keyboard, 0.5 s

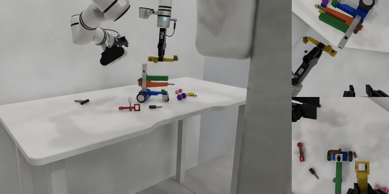R 70 132 1184, -5 100 1, 24 0 97, 18. L -101 76 1129, 31 23 92, -85 51 15, 31. Camera 318, 0 26 97, 100 0 0

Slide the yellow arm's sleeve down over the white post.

R> a20 r6 s27 k1 e1 l2 x18
